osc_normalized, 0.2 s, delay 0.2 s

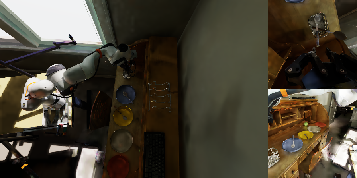R 766 250 210, 12 15 -98, -76 65 1, 35. Camera 739 -320 1270, 3 28 -96, 99 -13 0

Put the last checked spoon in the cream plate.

[-0.008, -0.013, -0.167, 0.022, -0.029, -0.019, 0.19]
